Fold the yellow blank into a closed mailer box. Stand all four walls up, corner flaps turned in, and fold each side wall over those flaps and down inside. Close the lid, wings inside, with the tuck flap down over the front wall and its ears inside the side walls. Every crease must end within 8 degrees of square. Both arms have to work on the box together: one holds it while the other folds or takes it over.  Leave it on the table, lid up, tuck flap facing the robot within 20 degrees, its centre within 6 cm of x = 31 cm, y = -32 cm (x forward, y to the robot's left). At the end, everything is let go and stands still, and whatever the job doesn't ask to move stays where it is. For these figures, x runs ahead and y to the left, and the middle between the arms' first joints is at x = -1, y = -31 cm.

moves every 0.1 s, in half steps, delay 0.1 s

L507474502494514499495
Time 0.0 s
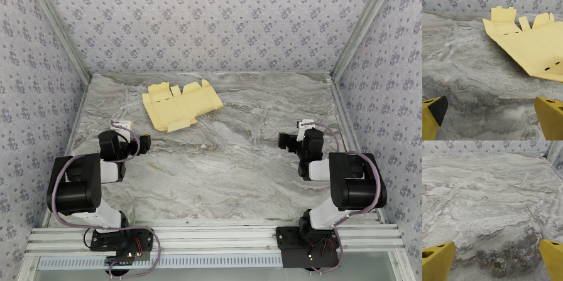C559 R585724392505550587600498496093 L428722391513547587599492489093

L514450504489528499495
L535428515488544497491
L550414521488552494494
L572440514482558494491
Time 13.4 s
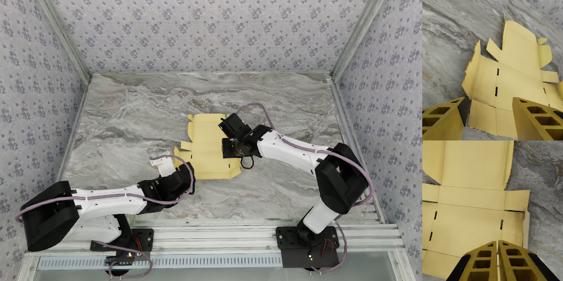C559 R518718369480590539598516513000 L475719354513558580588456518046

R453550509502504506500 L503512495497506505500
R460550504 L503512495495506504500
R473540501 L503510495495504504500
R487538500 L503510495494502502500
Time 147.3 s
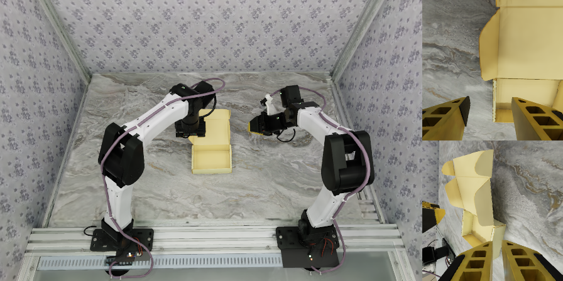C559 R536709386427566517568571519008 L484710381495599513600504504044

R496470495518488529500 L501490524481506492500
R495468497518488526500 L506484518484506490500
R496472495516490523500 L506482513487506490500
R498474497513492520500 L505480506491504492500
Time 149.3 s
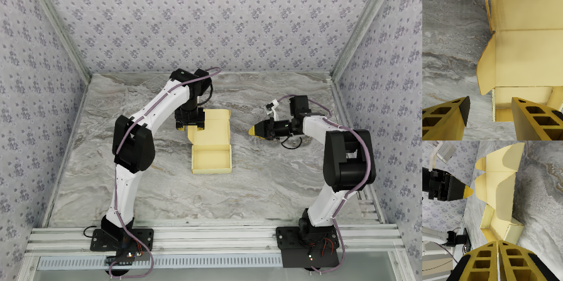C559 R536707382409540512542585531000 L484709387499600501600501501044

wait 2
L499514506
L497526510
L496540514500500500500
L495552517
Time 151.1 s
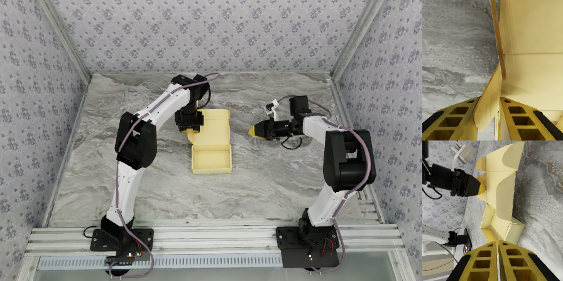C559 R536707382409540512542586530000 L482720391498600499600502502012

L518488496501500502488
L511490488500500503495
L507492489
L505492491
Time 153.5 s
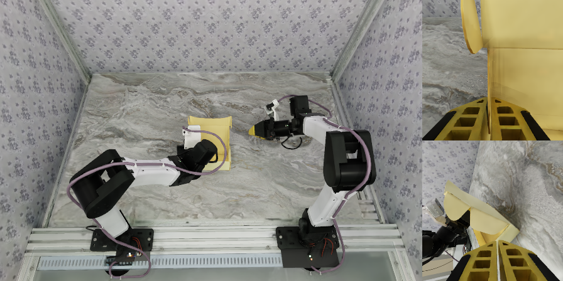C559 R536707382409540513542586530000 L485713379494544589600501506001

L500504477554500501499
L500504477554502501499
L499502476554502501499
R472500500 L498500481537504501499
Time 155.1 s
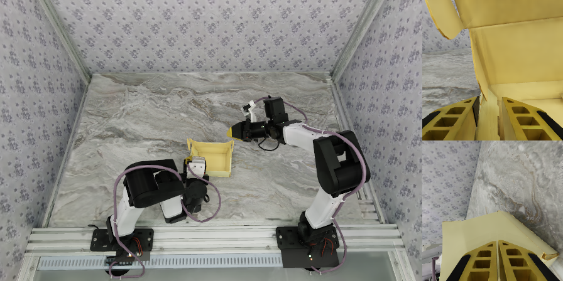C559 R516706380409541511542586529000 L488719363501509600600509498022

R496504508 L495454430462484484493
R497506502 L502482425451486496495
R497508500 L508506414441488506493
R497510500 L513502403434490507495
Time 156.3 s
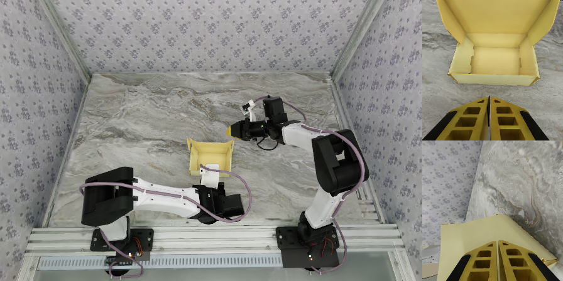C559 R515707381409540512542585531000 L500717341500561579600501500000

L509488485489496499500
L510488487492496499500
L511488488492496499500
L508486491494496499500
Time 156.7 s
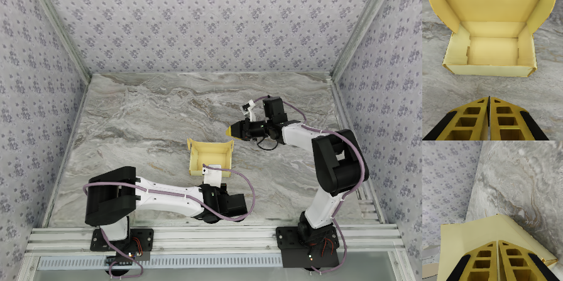C559 R515707381409540512542586531000 L502719339500567574600501500000

L505484493
L500480497
L499480498503496500500
L500478500504496499500
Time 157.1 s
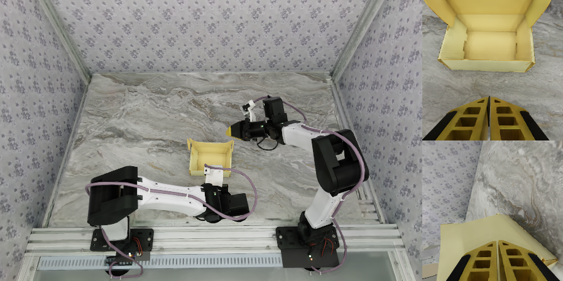C559 R515707381409540512542586530000 L503720337500570572600501499000

L498478501504494499500
L498480501504496499500
L495486504506496501500
L495492504
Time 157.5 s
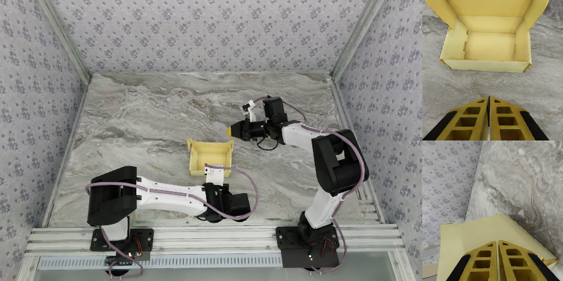C559 R515707381409540512542586530000 L503718337499570571600500501000

L497492505
L499492506
L501494504
L502496503
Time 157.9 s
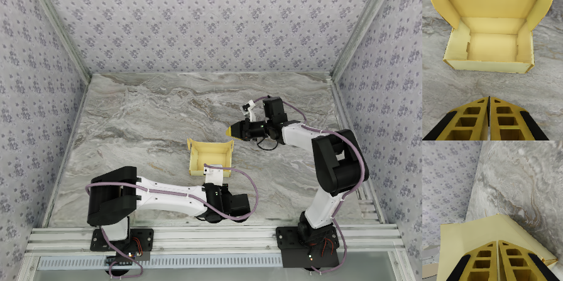C559 R515707381409540512542586530000 L503717337498569572600501502000

L502498503
hold
hold
hold
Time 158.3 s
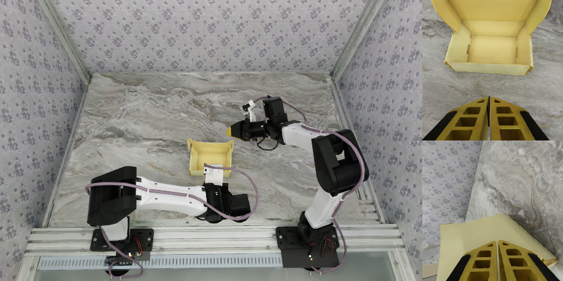C559 R515707381409540512542586530000 L503717337498568573600501502000

R529498498501508492500 L480498503494504492500
R555496495502516483500 L458494505489506483500
R576494483501522476500 L437492507484508474500
R590484475504526473500 L433486509480508468500
R584488458506526472500 L445490511477512465500
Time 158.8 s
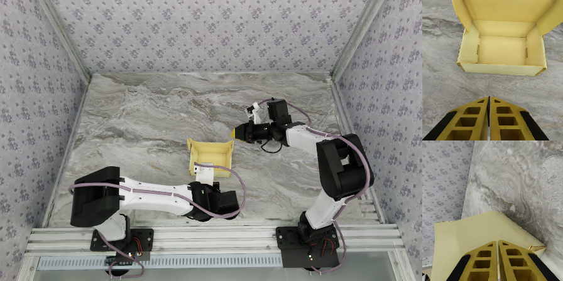C559 R521708379413546518549583526000 L495716338502570572600496501000

R576500445502526470500 L452498507475516466500
R559512433501526469500 L455502508477518467500
R549516430500528467500 L459502510475520466500
R530522428500530467500 L467502516477522465500
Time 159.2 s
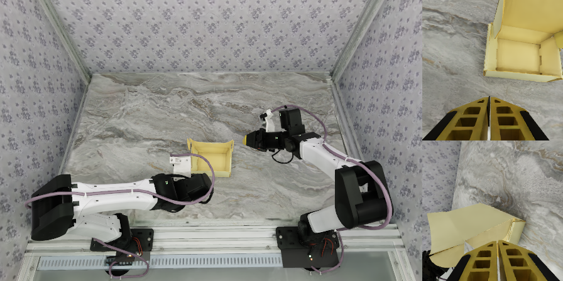C559 R531707371423556530563575522000 L482714342512575565598483502000

R513526426498532468500 L472504522477524465500
R495534435498534468500 L496510531479528463500
R487538449498538468500 L515512539482530461500
R480538475500540472500 L544514536485532461500
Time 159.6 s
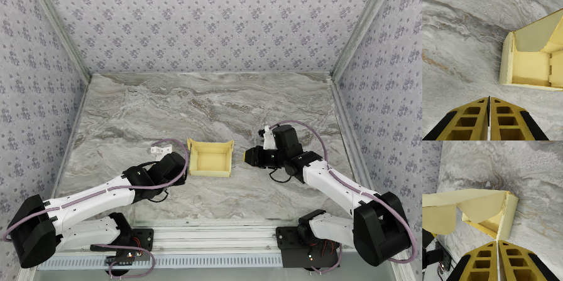C559 R529711357434566536574565517000 L472715349520579557596471506000

R485534497503542475500 L561514528490532465500
R490524516505540481500 L567512523492530468500
R497512525507534487500 L558498515499526470500
R495500532509528493500 L552490517504520473500
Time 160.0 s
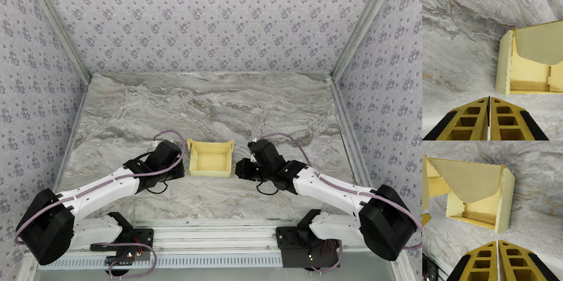C559 R524719351448576540584554506000 L474720354530582548593464503000

R489488537512524496500 L551486516507516477500
R480486536512520496500 L546490517507514479500
R476480537513516497500 L544490516506512482500
R471470538516516500500 L544484516508512481500
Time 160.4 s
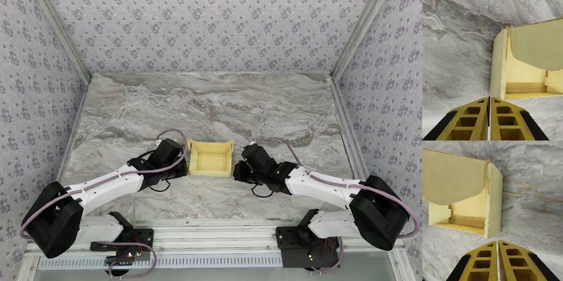C559 R524724351457580543588548499000 L477722355533582546592461501000

R473468540516514500500 L544482516508512481500
R473470537514514502500 L545480518508510481500
R476472534514512502500 L545478518508510481500
R481470531512510503500 L542474515508510481500
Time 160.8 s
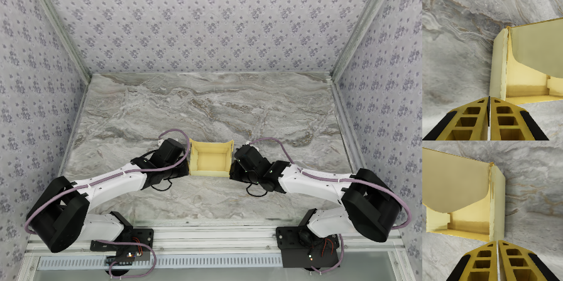C559 R521724353461580545589545496000 L478724356533582546592462502000

R484468528511508504500 L541470513509510480500
R485466530512508506500 L539470510509510480500
R486468527512506506500 L537472511508510481500
R487470526511506504500 L536472510508510481500
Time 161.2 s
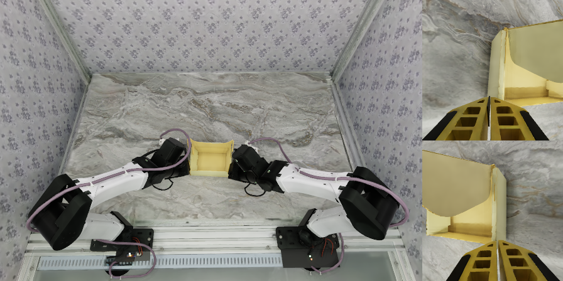C559 R521724353462580547589545495000 L479724357534582546592461501000

R486470524511506504500 L535474508508510481500
R488474520508504504500 L532476508506510482500
R493482513507502502500 L525480506504508486500
R499494506 L515486503504506492500
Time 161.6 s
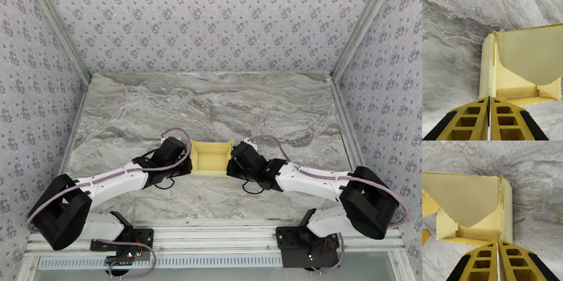C559 R519721356462578550588546495000 L482722358539579547590456498000

L507490502
L501494502
L498496501
L498496501
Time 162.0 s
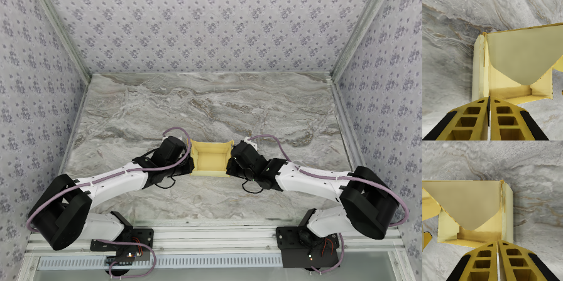C559 R519721356462577552588546495000 L484721358543578547589454496000

L498496501
L498498501
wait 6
R495506507498502501500 L503504508
R493512513 L507508512
R493514513 L508508514
R493512511 L509516511
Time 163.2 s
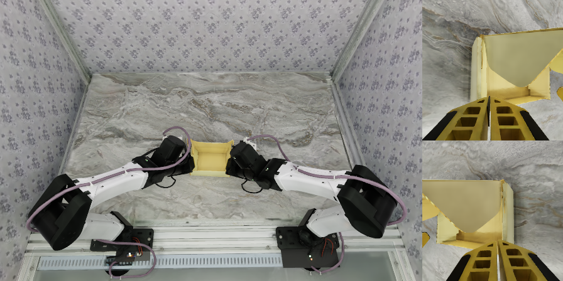C559 R518722357463577551589546495000 L484720359543577547588453495000

R492508509 L505526506
R492508509 L505530503
R495512507 L506530501
R495512504 L506530498
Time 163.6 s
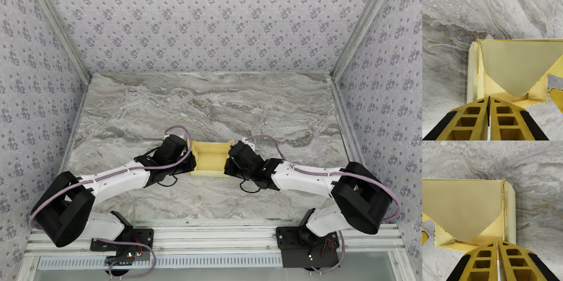C559 R517723358462577552588546495000 L486720360544576548588453495000

R495512504 L505532496
R497514502 L503532495495498504500
R498516501 L499534496494498505500
R500512500 L496534495494496505500
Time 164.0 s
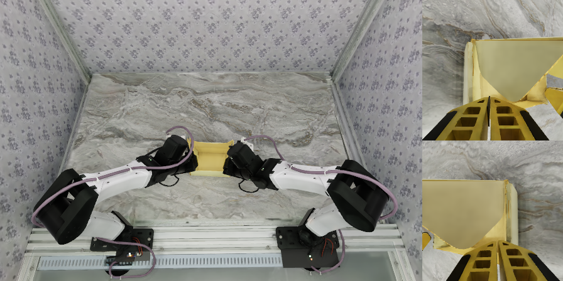C559 R516724359462577552588547495000 L487721360545575548587452493000

R502512499 L495532497494496505500
R502512496 L493530495494496505500
R505512496 L493530495494496505500
R505512496 L493530495494496505500
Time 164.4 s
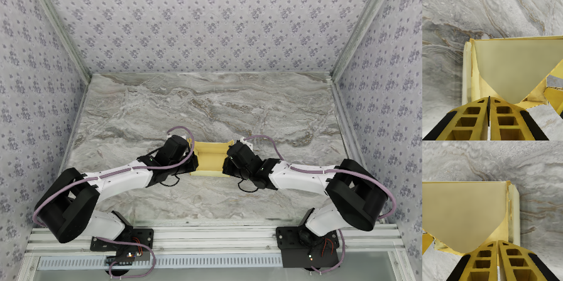C559 R516724359462576552588547496000 L487721360545575548587452493000

R505512496 L493530495494496505500
R505512496 L492526493494496505500
R505510496 L492520493
R505508496 L493514495
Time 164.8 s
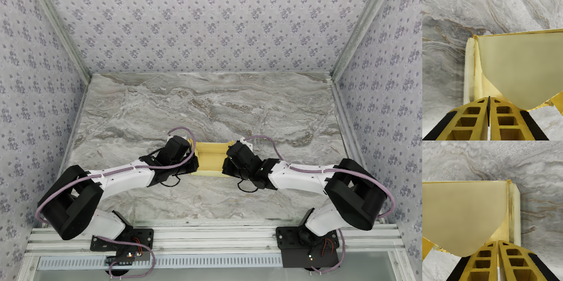C559 R516725359462576552588548495000 L488723360544577547588453495000

R505508496 L493512495
R505508496 L493508495
R505506496 L495506497
R505506496 L498504497
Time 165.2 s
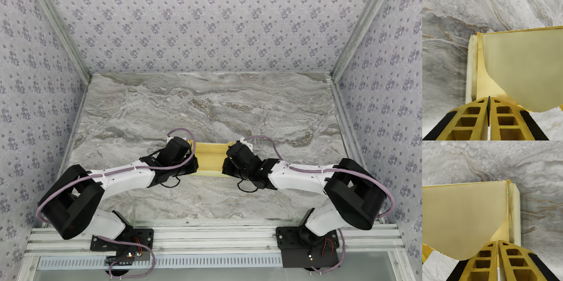C559 R516725359462576552588548495000 L487724360543577547588453496000

R505506496 L498504497
R505506496 L498504497
R505504496 L498504497
R505506496 L498504497
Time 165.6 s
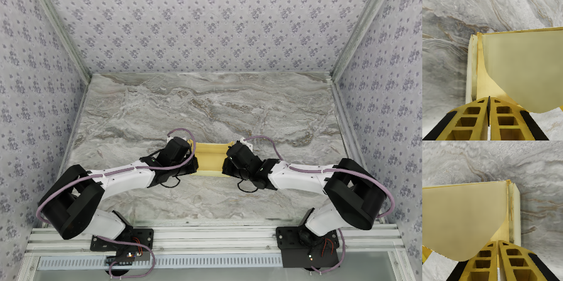C559 R516725359462576552588548495000 L487724360543577547588453496000

R505506496 L498504497
R505504496 L498504497
R505504496 L498504497
R505506496 L498502497
R505504496 L498502497
R505504496 L498502497
R505504496 L498502497
R505504496 L496502498
R505504496 L498502497
R505504496 L498502497
R505504496 L498502497
R505504496 L498502497
R505506496 L498506497
R505510496 L498508497
R503510498 L499508498
R502510496 L502508499
R500510497 L503508498
R500510497 L506508498
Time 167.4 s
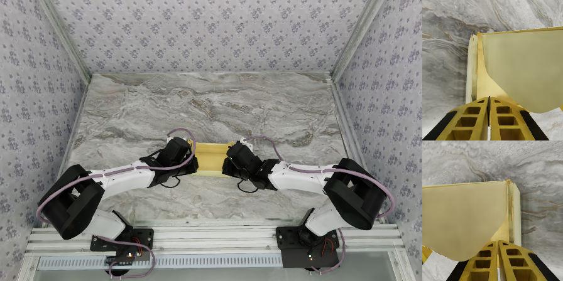C559 R516725359461576552588548495000 L487724360543577547588453496000

R500510497 L506508498
R500510497 L503508498
R500510497 L503510498
R500510497 L503508498
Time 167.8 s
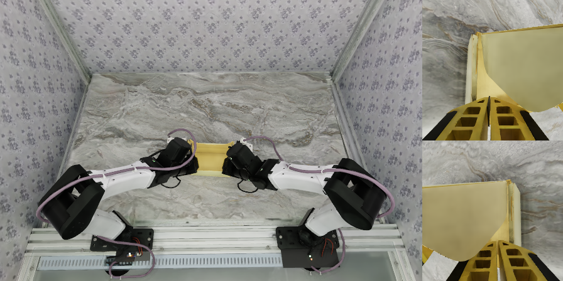C559 R516725359461576552588548495000 L487724360542577548589454496000

R500504497 L503502498
R500498497 L502496499
R500492497 L500490497
R499484498 L500484497
R507478492499502498500 L492478493498504501500
R513472487 L485470491
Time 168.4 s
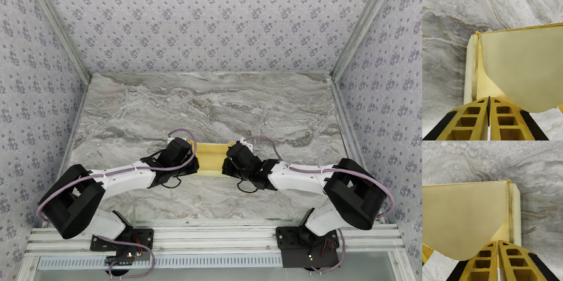C559 R516725359462576553588548495000 L488724360543577548588453496000

R518466484499504498500 L477464487500508500500
R519460485 L473460486502510499500
R512462493502504503500 L482462494505508496500
R502462503506504508500 L494466499505508493500
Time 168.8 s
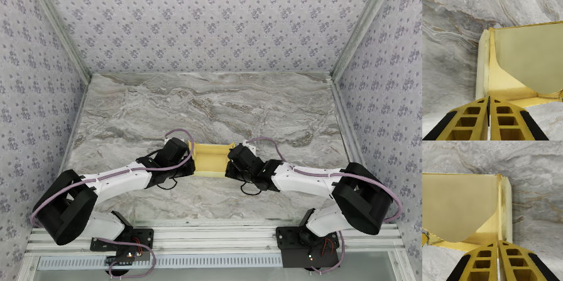C559 R520725355466580550590543492000 L484724357540580545590457497000

R493462511509504511500 L505468503507508492500
R488462514510502510500 L509468508508506491500
R488462514510502510500 L510466510510506490500
R488462514510502510500 L512464511510506490500
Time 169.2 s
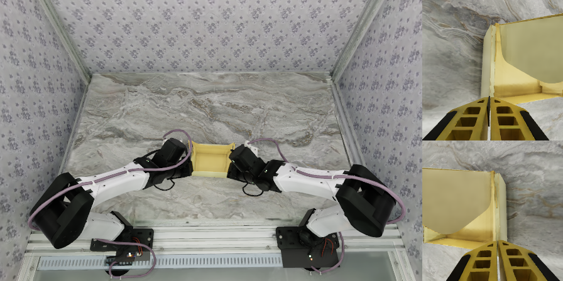C559 R521725354467581549590542491000 L482724356540581544591458496000

R486462514512502511500 L509468511508504491500
R484466515509502511500 L509474511507502492500
R486476514507500509500 L509482508505502493500
R487482513505500506500 L508486507
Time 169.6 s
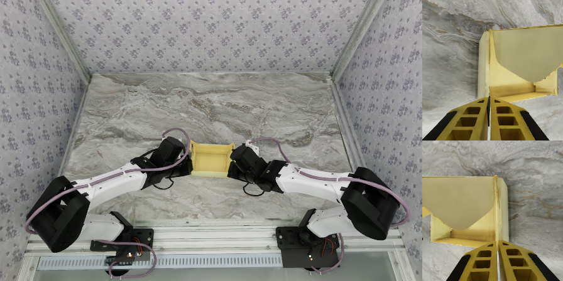C559 R521722354466579551589544491000 L483721356542579545589455494000

R487482513505500506500 L506488508
R487484513505500506500 L506488508
R487484513505500506500 L506490508
R489486512505500506500 L506492508
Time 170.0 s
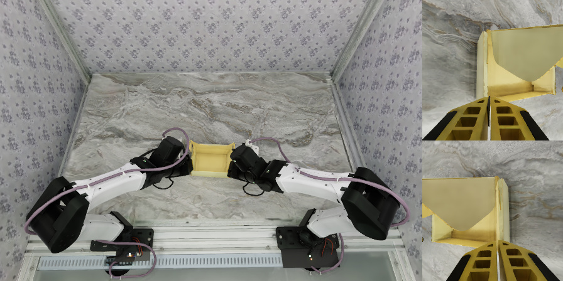C559 R520722355465579551589545492000 L483721356543578544589455493000

R492490506 L505492506
R497496502 L505494506
L502496503
L502496503
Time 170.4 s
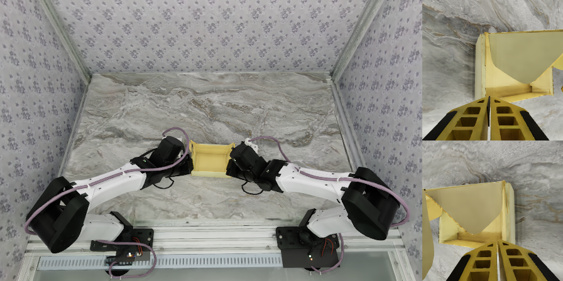C559 R519720356464577553588547492000 L483720357544577545588454493000

hold
hold
hold
hold
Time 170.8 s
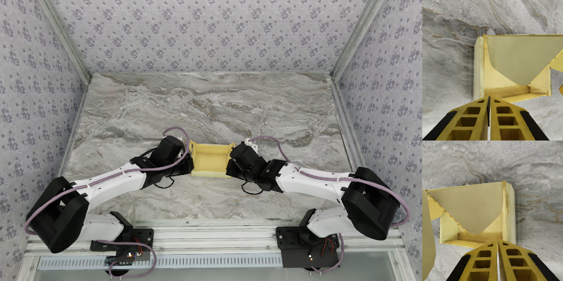C559 R519720356464577553588547493000 L484719357544577546588454492000

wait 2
R502508506500500513500 L498500494512496506514
R504516515501498527500 L496496488526492513507
R503526510500498526500 L492494483536488517506
R500534497497496515500 L481504479540482522500
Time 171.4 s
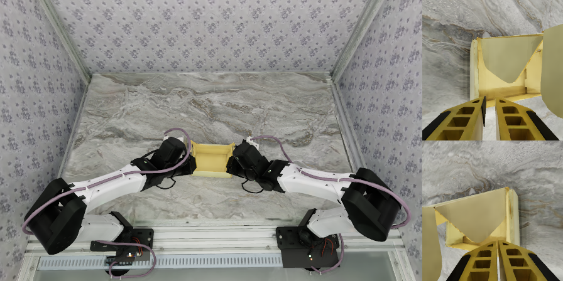C559 R520720358460573555585553492000 L486717356544574551589455488007

R484524490497492510500 L469510486541476523507
R484526490497492505500 L465508492544472524505
R492536486493494501500 L468500498549472523507
R494546482491494495500 L470492504550472521505
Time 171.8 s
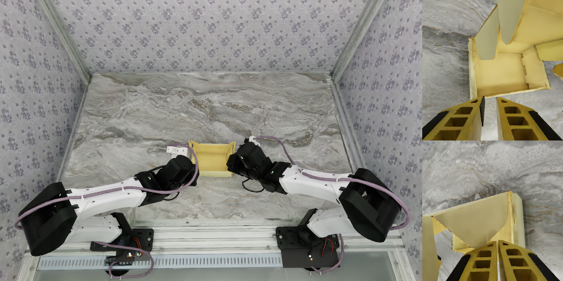C559 R518719360455568557580559494000 L487717352537566565592466483013

R497548480491494495500 L471492515550470521507
R497546480491494495500 L471496525551470523505
R499540480491496495500 L471508531548470525507
R501540479491496495500 L471508528550472527505
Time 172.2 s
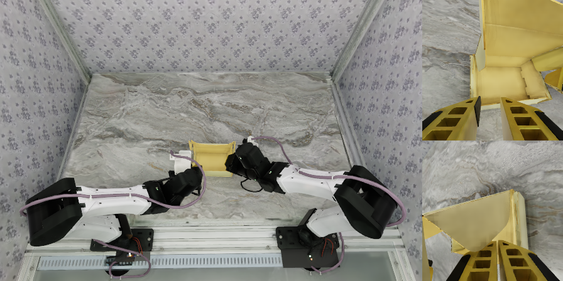C559 R517720360454568557580559494000 L488714353527551582596475484021

R504540479491496495500 L473504521537480521500
R505540481491496495500 L474500518536482520500
R505540481491496495500 L475498517537482521500
R505536481491496495500 L476508511533484522500
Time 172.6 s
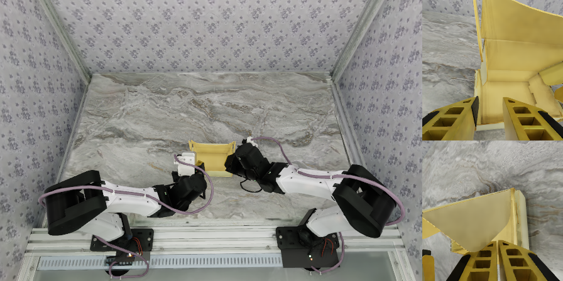C559 R517722360454569556581559494000 L488713357518537591598484488025

R502520486493496498500 L475510510534484524509
R497506492 L476502511537482521509
R499508493 L476502509535484521505
R501508494 L476500501524488517500
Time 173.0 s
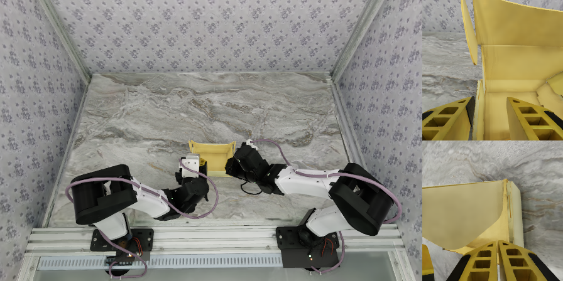C559 R517724358454570554581558494000 L489714360511523597599493490033

R503506495 L473494496516490510500
R505506496 L474498493509492508500
R505506496 L473512491504492512500
R505506496 L473522488500494516500
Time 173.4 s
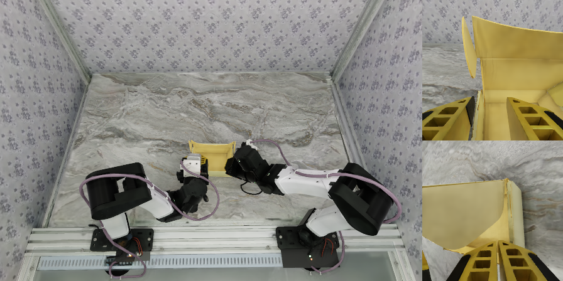C559 R517724358454570554581558494000 L489711361508514599599493492033

R505506496 L473528488498494517500
R505506496 L477526490497496515500
R505506496 L486518496499496511500
R505506496 L493508498499498506500
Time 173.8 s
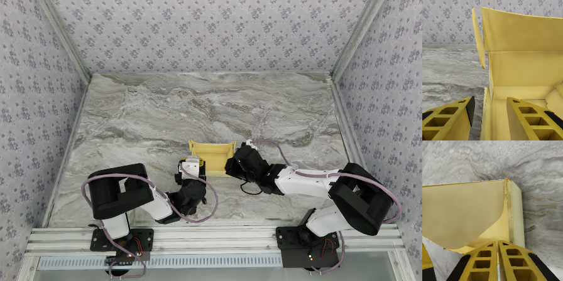C559 R517724358454570554581558494000 L486713360506515599600498494033

R505506496 L497506500
R505506496
R505506496
R505506496
R505506496
R503506498
R503506498
R503506498
R503506498
R503506498
R503504498
R503504498
R503504498
R503504498
R503504498
L504502515499498498500
L508506527497494500500
